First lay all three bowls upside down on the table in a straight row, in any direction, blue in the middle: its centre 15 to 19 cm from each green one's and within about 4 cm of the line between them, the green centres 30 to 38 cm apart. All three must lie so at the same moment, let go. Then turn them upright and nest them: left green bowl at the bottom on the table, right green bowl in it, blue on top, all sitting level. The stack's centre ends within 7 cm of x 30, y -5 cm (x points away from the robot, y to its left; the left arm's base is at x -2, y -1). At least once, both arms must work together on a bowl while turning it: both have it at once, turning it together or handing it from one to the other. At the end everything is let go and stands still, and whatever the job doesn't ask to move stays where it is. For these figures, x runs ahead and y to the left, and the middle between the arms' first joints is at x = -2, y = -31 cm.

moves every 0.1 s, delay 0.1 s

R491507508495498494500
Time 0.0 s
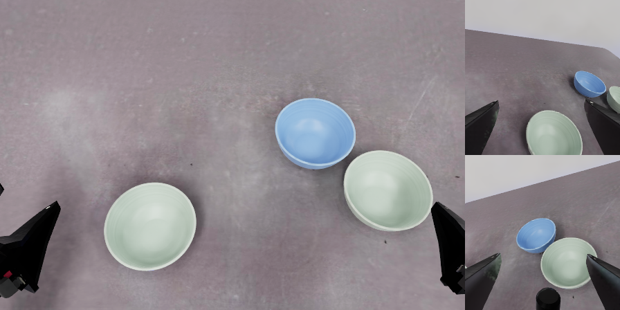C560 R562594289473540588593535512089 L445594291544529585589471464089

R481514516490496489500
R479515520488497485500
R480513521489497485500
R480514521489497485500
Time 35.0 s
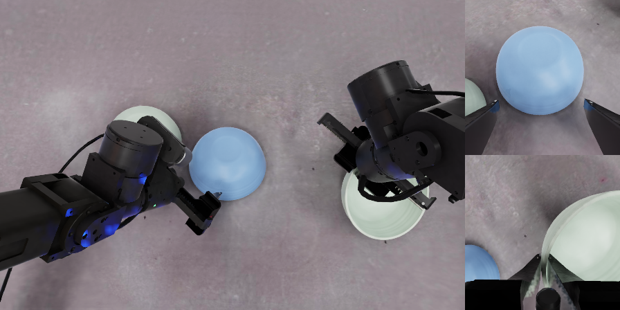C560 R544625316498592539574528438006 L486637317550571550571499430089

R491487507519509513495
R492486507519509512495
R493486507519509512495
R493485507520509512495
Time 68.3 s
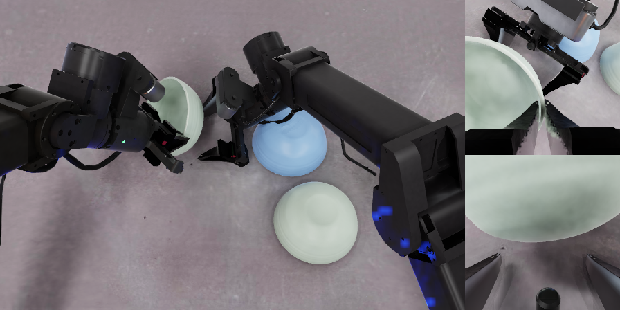C560 R485645342424564490490503599088 L480626327557575534565484426006

R517476498 L483503488496500511496
R519476492 L480504486496499513495
R518473492 L480504485496499513496
R520471492500501502500 L481504485496499514495
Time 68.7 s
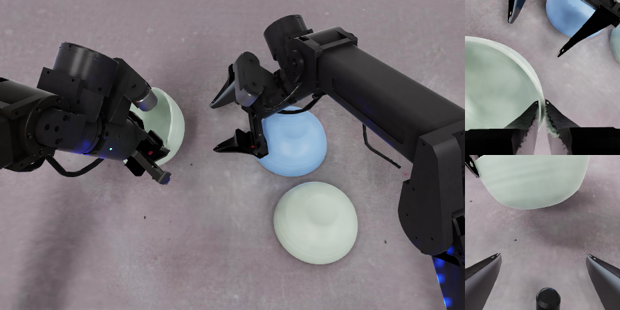C560 R492636341424564491490502600088 L473627322545584530568490427006

R522473488 L480505484496499514496
R523472488 L479504484496499514496
R526475486 L479505484495499515495
R529481482 L478507482494499516495
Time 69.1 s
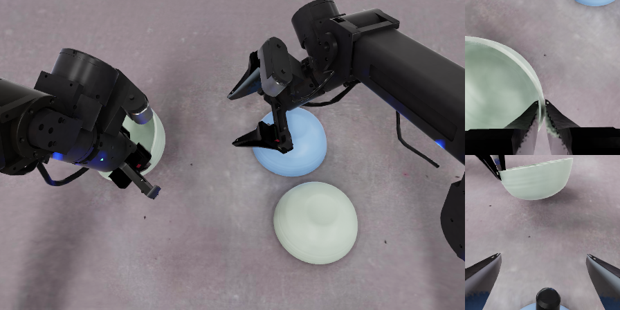C560 R500626337423563492492502600088 L466629317529592527570499429006

R529485483 L479505483495499515496
R529490483 L479503484496499514495
R531495481500500501500 L479504483496499514495
R533498480 L478506482495499515495
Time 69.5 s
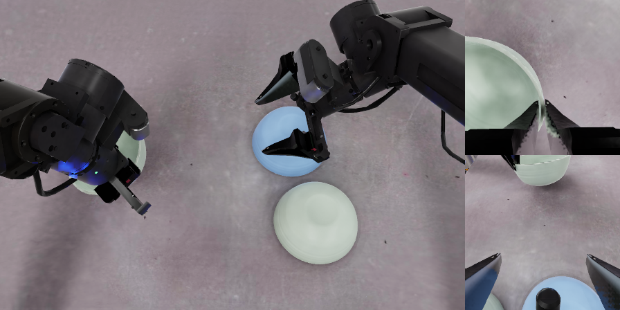C560 R512621330423563492492502600088 L459631312512597523570508430006

R520497488 L485504488496500510496
R520497488 L485503488496499510496
R526498483 L483505486496499511496
R533498480500501501500 L479506483495499514496
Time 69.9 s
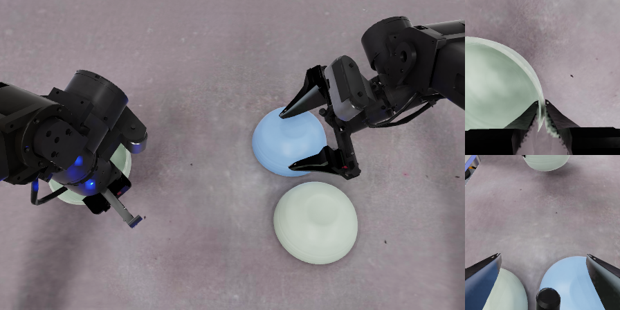C560 R521622324423563492492502600088 L453632308499598519569514429006

R522498487 L484504488496499510496
R520499486 L487505490497498508496
R525502482 L488508490497498508496
R532503481 L486510488496499509495
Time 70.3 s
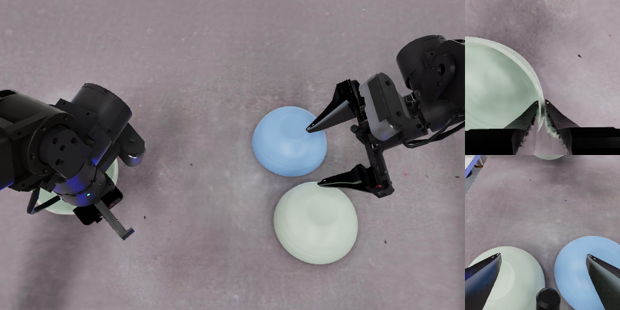C560 R531622318423563493493502600088 L448634304488598516568520429006

R531507482 L489512491497499507495
R527512481 L492515493498499505496
R522512484 L494514496499499504496
R520516486500500501500 L496507498
